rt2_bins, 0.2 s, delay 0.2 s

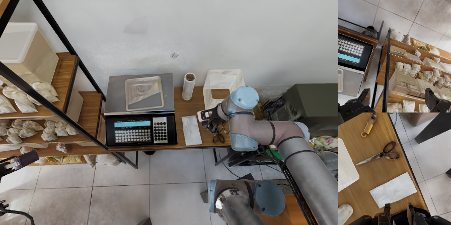R 354 -277 256, 17 8 -98, -71 70 -7, 30. L 381 365 536, 48 1 -88, 1 100 2, 87. Camera 144 19 1018, 40 -17 -90, -39 -92 0

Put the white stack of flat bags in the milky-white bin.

0 126 137 97 123 136 151 168 128 128 128 128 128 128 0
